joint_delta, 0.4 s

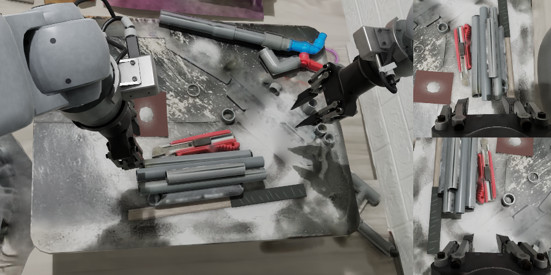R joints 63 56 -121 91 61 -10 -46, 485 -171 121, -2 31 -95, 100 9 0, 33. L joints -66 -48 115 -108 -71 27 33, 419 112 150, 3 -35 -94, -100 -9 0, 49. Camera 156 193 863, 35 -24 -90, -10 -97 22

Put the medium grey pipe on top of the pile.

done
